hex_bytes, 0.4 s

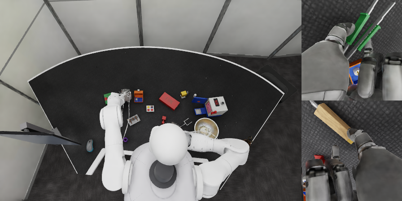R 179 1246 277, 35 90 25, 57 0 -82, 32, tips -53 -76 197, -50 -116 196, -28 -79 95, -8 -80 88, 11 -86 81. L -231 1251 579, -37 80 48, 79 0 61, 28, tips -49 81 190, -49 120 192, -26 85 90, -5 87 85, 13 92 75. Camera 1293, 0 92 40, 100 0 0

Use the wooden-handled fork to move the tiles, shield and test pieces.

82181781480B81C80DA51800800800800800800800800800800800800800800800800800800800800800B61800800800800800800800800800800800800800800800
